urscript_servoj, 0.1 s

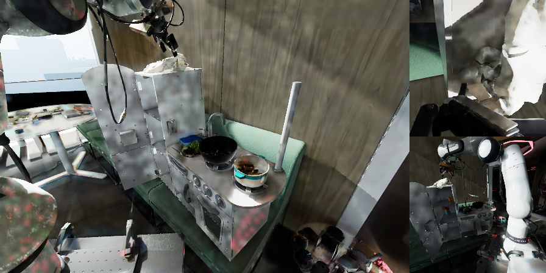R joints -13 17 2 -69 -9 121 38, 754 -176 474, 52 -23 -82, 68 69 24, 89. Camera -157 -331 460, 90 -2 -44, -2 -100 0
servoj([-0.2219, 0.3009, 0.0284, -1.2107, -0.1490, 2.1034, 0.6579])
rq_move(0)

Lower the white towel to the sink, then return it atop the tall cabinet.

servoj([-0.2147, 0.2017, 0.0378, -1.2155, -0.1536, 2.0059, 0.6593])
